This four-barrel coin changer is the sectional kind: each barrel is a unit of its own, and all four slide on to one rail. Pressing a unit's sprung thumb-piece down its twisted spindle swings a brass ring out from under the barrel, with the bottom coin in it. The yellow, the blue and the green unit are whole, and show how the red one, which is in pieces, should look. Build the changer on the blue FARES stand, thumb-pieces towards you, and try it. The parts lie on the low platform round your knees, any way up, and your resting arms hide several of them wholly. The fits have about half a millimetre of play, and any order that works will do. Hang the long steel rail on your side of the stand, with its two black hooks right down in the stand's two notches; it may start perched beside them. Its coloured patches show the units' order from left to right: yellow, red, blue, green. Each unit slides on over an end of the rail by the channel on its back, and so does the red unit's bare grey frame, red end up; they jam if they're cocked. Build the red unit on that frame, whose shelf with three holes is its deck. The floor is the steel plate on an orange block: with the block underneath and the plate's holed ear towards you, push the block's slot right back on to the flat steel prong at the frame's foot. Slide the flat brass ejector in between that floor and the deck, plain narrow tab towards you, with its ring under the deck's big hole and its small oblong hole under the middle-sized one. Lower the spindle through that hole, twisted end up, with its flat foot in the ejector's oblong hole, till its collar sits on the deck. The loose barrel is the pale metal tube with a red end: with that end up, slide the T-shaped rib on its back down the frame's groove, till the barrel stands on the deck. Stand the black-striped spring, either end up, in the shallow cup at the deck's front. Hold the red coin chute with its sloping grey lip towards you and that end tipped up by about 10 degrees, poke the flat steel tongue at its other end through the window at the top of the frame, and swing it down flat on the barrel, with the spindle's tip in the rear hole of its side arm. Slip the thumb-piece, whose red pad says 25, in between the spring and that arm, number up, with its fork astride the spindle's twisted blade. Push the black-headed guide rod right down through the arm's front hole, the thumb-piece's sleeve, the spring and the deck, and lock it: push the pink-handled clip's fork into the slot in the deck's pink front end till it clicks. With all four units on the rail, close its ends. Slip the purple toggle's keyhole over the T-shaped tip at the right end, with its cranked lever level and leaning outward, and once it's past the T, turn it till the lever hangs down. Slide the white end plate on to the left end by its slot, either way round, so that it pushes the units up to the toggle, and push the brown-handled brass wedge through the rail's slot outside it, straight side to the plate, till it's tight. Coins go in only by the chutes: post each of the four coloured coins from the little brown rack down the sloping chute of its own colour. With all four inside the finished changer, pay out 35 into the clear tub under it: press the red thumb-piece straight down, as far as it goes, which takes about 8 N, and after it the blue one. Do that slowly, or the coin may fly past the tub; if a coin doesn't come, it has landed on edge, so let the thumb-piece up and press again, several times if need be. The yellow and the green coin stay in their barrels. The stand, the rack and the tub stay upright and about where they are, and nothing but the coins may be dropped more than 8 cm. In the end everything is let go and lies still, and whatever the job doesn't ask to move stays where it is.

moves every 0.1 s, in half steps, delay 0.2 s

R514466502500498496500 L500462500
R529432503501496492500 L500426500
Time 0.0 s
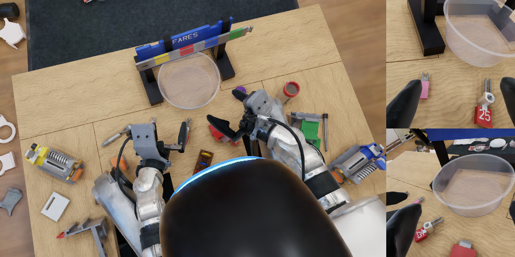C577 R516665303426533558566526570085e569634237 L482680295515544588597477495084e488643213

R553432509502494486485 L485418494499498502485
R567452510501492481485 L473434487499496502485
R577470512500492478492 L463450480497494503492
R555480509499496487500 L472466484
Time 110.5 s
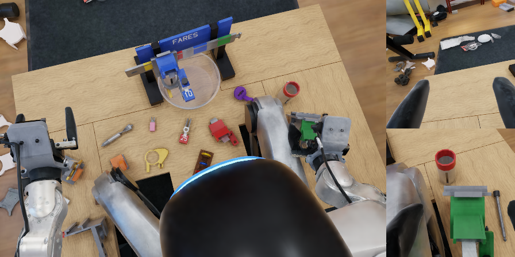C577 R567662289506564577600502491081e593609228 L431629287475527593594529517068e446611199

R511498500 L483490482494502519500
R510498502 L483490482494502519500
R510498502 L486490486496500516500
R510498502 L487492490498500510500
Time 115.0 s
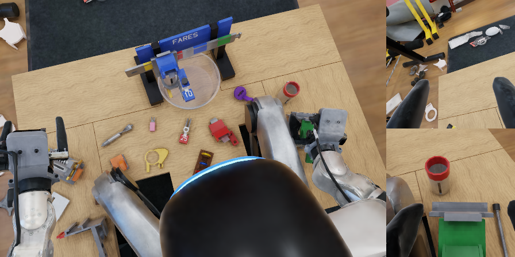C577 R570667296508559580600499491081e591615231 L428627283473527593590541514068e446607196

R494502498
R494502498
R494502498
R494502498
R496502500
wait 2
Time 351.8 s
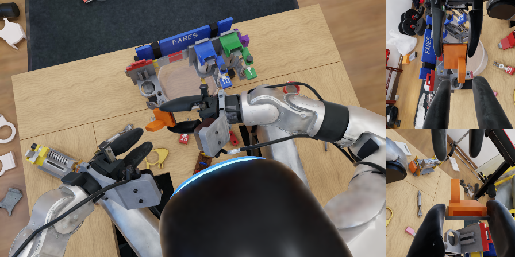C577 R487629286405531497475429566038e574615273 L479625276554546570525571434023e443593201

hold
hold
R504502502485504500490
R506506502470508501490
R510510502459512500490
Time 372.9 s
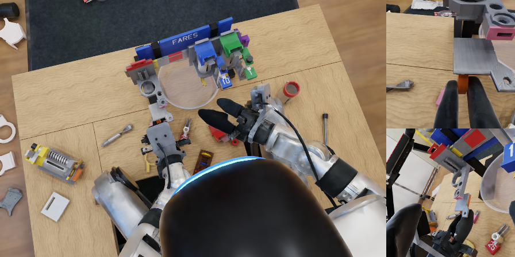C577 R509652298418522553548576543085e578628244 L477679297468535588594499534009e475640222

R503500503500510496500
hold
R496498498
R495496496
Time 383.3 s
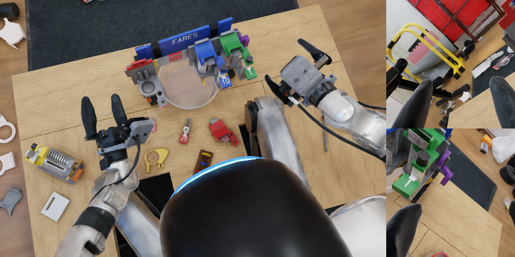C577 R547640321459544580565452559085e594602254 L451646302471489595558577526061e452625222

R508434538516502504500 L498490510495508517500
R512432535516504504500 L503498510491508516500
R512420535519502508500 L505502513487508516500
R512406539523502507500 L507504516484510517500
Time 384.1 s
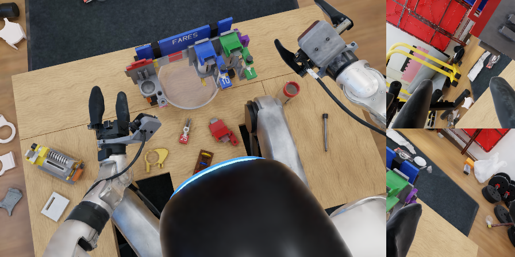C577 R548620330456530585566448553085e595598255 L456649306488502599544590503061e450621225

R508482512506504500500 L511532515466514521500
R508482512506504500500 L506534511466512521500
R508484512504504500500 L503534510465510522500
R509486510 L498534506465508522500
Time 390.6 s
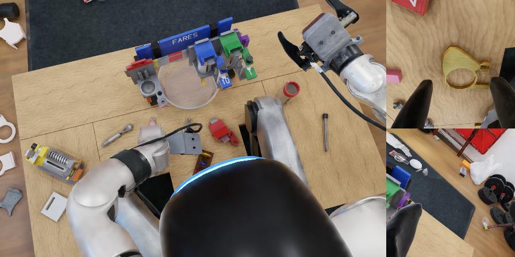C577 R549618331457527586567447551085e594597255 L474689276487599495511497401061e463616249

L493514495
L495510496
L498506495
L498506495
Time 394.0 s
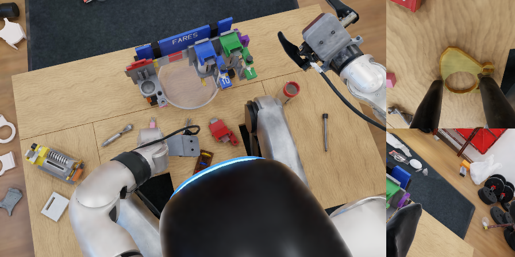C577 R549618331457527586567447551085e594597255 L473691275486599495510497401039e463617249

L497502497
L497502497
L499502497
L496502498
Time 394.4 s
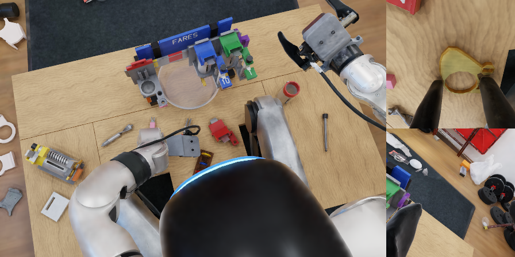C577 R549618331457527586567447551085e594597255 L473691275486599495510497401039e463617249

L496502498
L497502497
L499502497
L499502497
L496502498
L497502497
L497502497
L499502497
L497502497
L496502498
L497502497
L497502497
L497502497
L497502497
L497502497
L496502498
L497502497
L497502497
L497502497
L497502497
L500490500500496500490
L504478502500494500490
L511478505501478498490
L515488506499466497490
L515496506498456499490
L514500503498452499490
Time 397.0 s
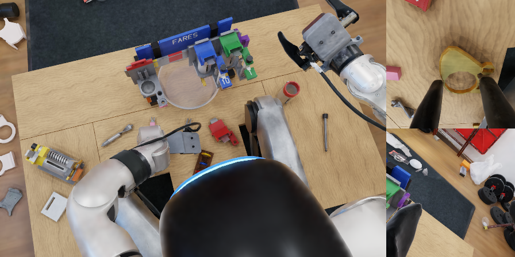C577 R549618331457527586567447551085e594597255 L475688277488599494522497403039e464617250

L509500504500452500490
L511500505500452500490
L513500505500452500490
L511502505498452499490
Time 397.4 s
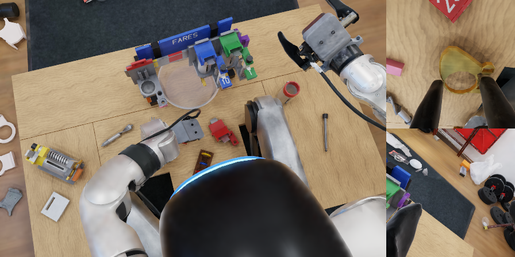C577 R549618331457527586567447551085e594597255 L477688278490599491545497411039e468619251

L506508502497464501490
L502512501497474501490
L498514499499484502490
L499514497500492500490
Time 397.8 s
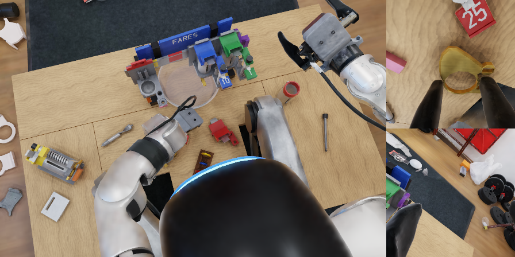C577 R549618331457527586567447551085e594597255 L480689279492599488565496424039e472621252

L499516497
L501512498
L498508499
L501504498
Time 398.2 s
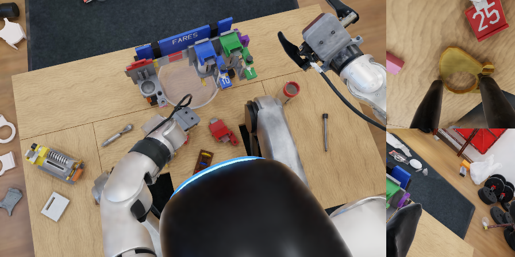C577 R549618331457527586567447551085e594597255 L479691278493599488568496427039e473621252

L500502496
L502502496
L503502497
L502502496
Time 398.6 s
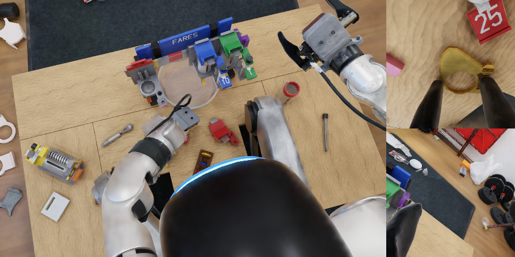C577 R549618331457527586567447551085e594597255 L479691279493599488568496426039e474622252

L502502496
L502502496
L502504496
L502504496
L502502496
L502502496
L502502496
L502502496
L502502496
L502502496
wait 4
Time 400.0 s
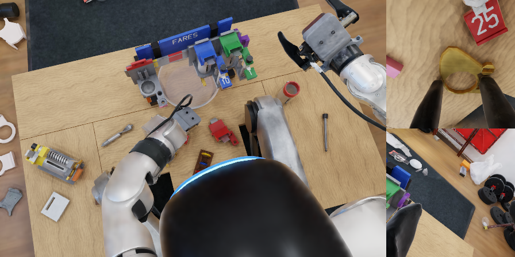C577 R549618331457527586567447551085e594597255 L480691279493599489567496426039e474622252

L499502497499500502514
L498502499499500502512
L499502497499500502509
hold
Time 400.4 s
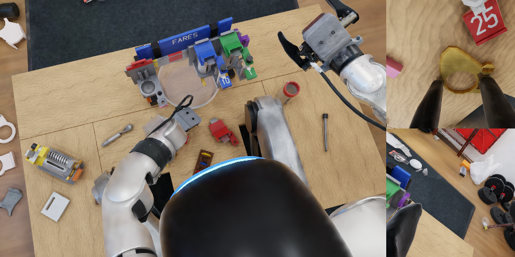C577 R549618331457527586567447551085e594597255 L479691278492599488567496426048e474622252

hold
hold
L504500502
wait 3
L501480503
L502462505
L508448507501500498470
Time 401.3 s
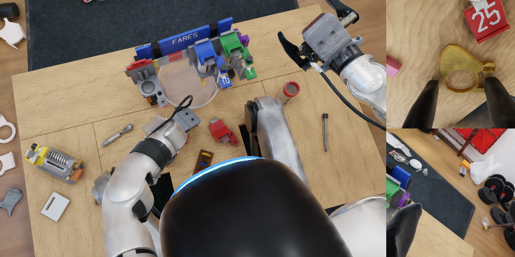C577 R549618331457527586567447551085e594597255 L479691278491599488567497426048e473621252

L507444509501500498470
L508462506499500497482
L507482503
L504494502
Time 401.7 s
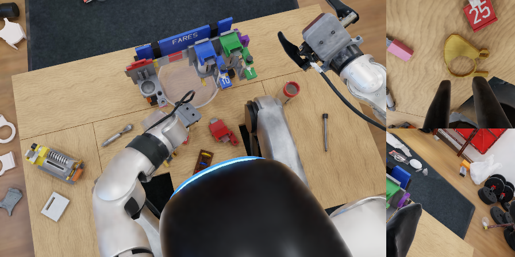C577 R549618331457527586567447551085e594597255 L480683280491599488567497426020e471618253

L503496503
L501496503
L502496505
L502496505
L500496504
L500496504
L500496504
L500496504
L500496504
L500496504
L500496504
L500496504
L500496504
L500496504
L500496504
hold
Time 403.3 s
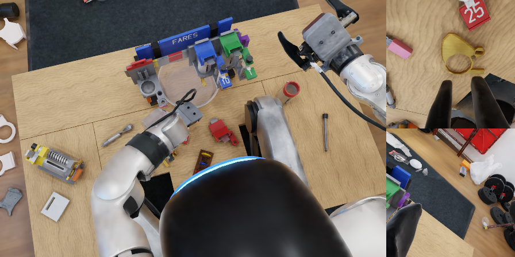C577 R549618331457527586567447551085e594597255 L480682279492599488567496426020e471617253

hold
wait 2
L502502501502506496500e495502496
L506504496503518493500e484508487
L511506489503536486500e472514478
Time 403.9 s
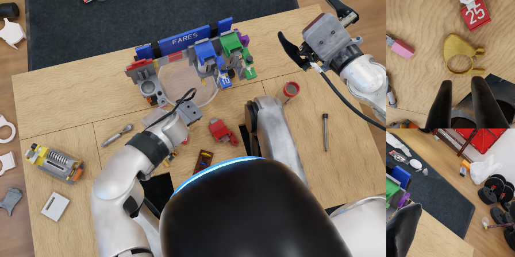C577 R549618331457527586567447551085e594597255 L480682279493599488566495425020e469618252

L517506479501550481500e465518469
L518502471501560483500e464516466
L518500466499558487500e470514468
L516498472499542491500e479510476
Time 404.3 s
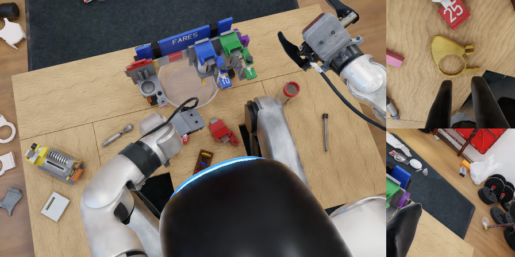C577 R549618331457527586567447551085e594597255 L481683276500599489547490412020e465619249

L511500485500524496500e492506488
L507500494499510497500
L502502496
L502504496
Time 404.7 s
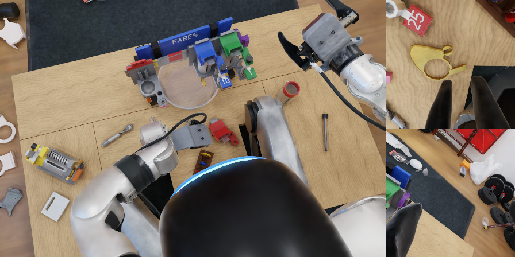C577 R549618331457527586567447551085e594597255 L483682273502599488530488405020e462620246

L499504497
L499504497
L499504497
L499504497
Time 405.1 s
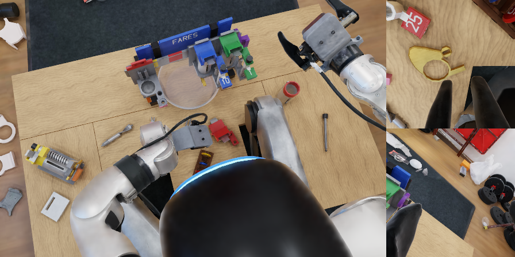C577 R549618331457527586567447551085e594597255 L483682273502599488529488405020e462620246

L500504496
L500502496
L499502497
L499504497
L499504497
L501504498
L499504497
L499504497
L500502496
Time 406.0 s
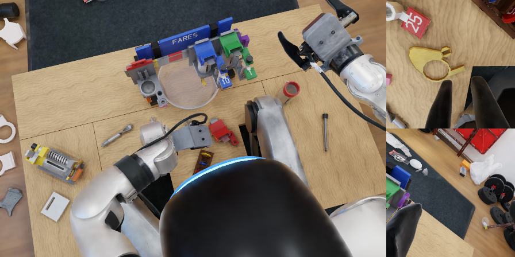C577 R549618331457527586567447551085e594597255 L483682273502599488529488405020e462620246

L500502496
L501504498
L501504498
L501504498
L499504497
L499502497
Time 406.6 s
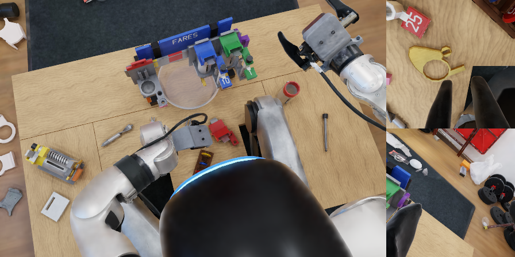C577 R549618331457527586567447551085e594597255 L483682273502599488529488405020e462620246

L499502497
L499504497
L499504497
L501504498502504501500e499504497
L502504501504512500500e498506495
L503506503508524501500e496508490
L507506503513540501500e493510484
L509506504516552502500e490512481
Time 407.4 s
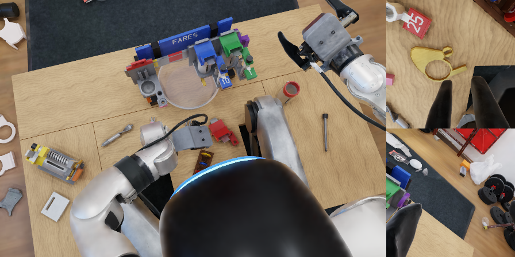C577 R549618331457527586567447551085e594597255 L483683273501600490524490403020e461621245

L511504500517562505500e490514477
L512504496517570507500e491514475
L509502493517576511500e489514474
L507500488515578515500e489512474
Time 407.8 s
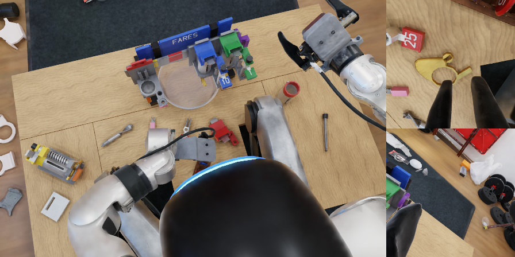C577 R549618331457527586567447551085e594597255 L485683274496600501485501401020e460623241

L505498483514576519500e490512472
L504498480511570522500e491512475
L501498481511564522500e495510476
L499498482509554521500e495508481
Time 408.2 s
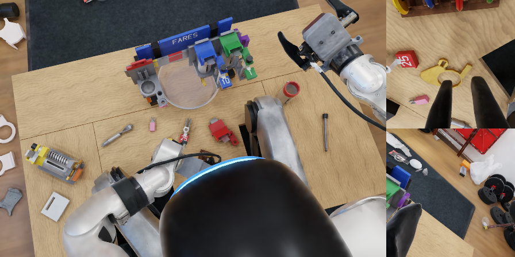C577 R549618331457527586567447551085e594597255 L485683272489599511448504414020e458624237

L498500484506542518500e496508483
L501500487502528512500e498506488
L502502490500514504500e499504493
L503502493
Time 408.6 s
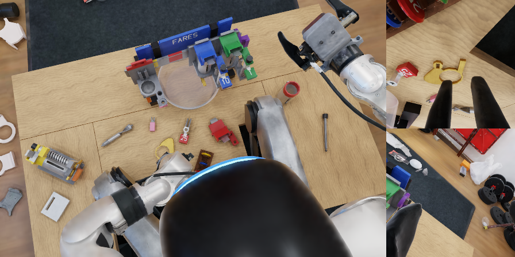C577 R549618331457527586567447551085e594597255 L484682270483597519427500432020e457625235

L506504492
L506504492
L506504492
L506506492
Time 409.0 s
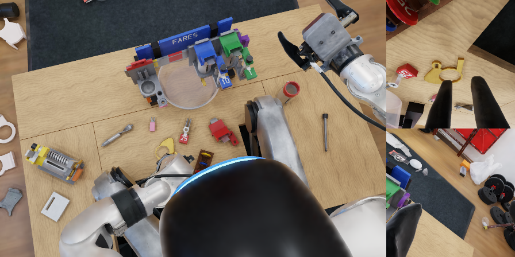C577 R549618331457527586567447551085e594597255 L484682270482596520426500433020e457625234

L506506492
L504506491
L504506491
L504504491
L504504491
L504504491
L506504492
L506504492
L503504493
L505504493
L505504493
L503502493
L505502493
L501518498497504501500
L496532500496506500500
L493538501495506502500
L495526496
L497522497
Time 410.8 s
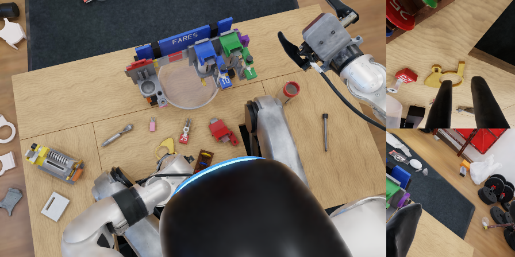C577 R549618331457527586567447551085e594597255 L483685270482596520424499435020e458625235

L499520497
L497522497
L500518494
L501520492
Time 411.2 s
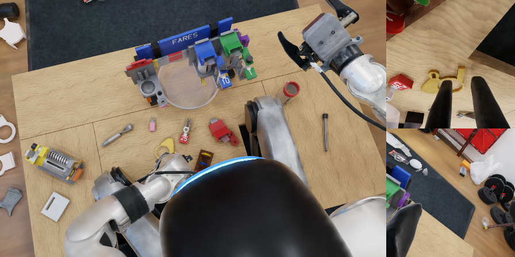C577 R549618331457527586567447551085e594597255 L483688271481596520424499435020e458626235

L502520494
L500522496
L500516494
L502512490
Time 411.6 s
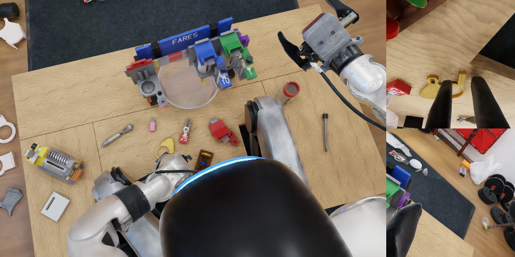C577 R549618331457527586567447551085e594597255 L482690272481596520424499435020e459627235

L504508491
L504506491
L503506493
L503506493
L503506493
L503506493
L505506489
L505504487
L504502491498500499480
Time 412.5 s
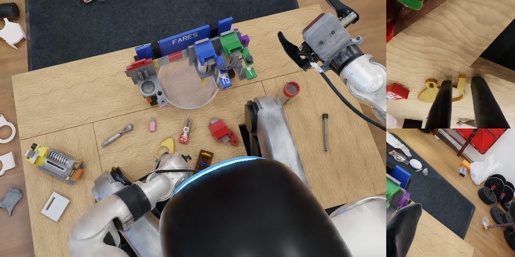C577 R549618331457527586567447551085e594597255 L482692271482596519424498435020e460627235

L503502493498502499481
L502502494500502500493
L502502496500502500493
L502502496500500500493
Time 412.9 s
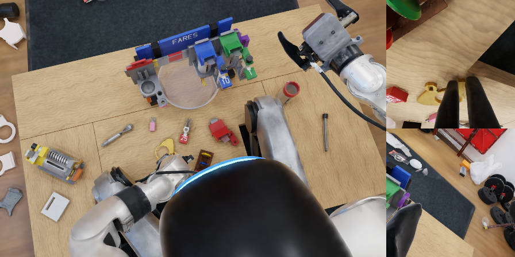C577 R549618331457527586567447551085e594597255 L482692271482597519424498435008e460627235

L502502494
L502502494
L502502494
L502502494
L502502494
L502502496
L502502496
